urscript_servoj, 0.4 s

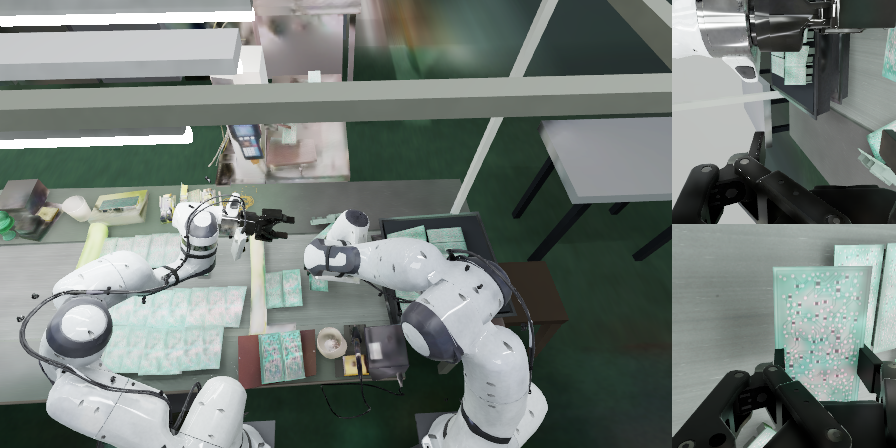R joints 33 24 0 -119 35 151 0, 507 73 97, 1 35 -94, -5 94 35, 57. L joints 70 57 -74 -117 -23 133 18, 594 149 240, 4 -94 -33, 0 33 -94, 88. Camera -88 40 1250, 57 -3 -82, -4 -100 0
servoj([0.5843, 0.4171, 0.0001, -2.0786, 0.6072, 2.6324, -0.0037]) # right
rq_move(90) # right
servoj([1.2280, 0.9986, -1.2990, -2.0504, -0.4036, 2.3146, 0.3173]) # left
rq_move(0) # left

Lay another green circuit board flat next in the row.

servoj([0.8141, 0.5377, -0.1801, -1.9422, 0.2365, 2.5037, 0.3768]) # right
rq_move(207) # right
servoj([1.2272, 0.9986, -1.2983, -2.0495, -0.4035, 2.3138, 0.3173]) # left
